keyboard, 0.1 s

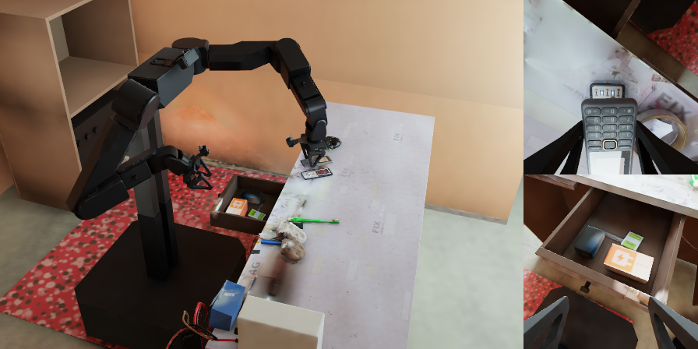R -189 1116 1595, 76 65 9, 12 -1 -99, 79. L 180 1101 1700, -9 100 -2, -29 -1 96, 50. Camera 1167, 0 56 83, 100 0 0

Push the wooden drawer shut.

R> w1 L> x43
